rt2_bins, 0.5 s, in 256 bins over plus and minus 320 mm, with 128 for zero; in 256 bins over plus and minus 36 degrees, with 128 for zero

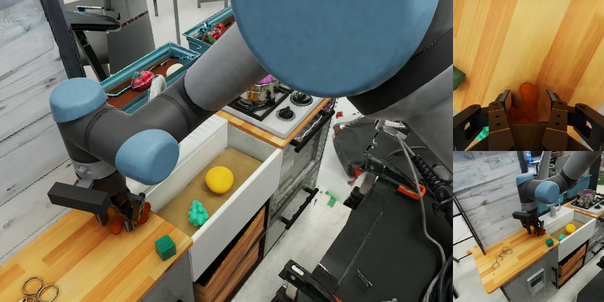R 695 200 28, -1 0 -100, 90 44 -1, 46. Camera 241 406 660, 46 -54 -70, -76 -65 0

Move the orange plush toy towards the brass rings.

0 128 128 128 128 128 127 130
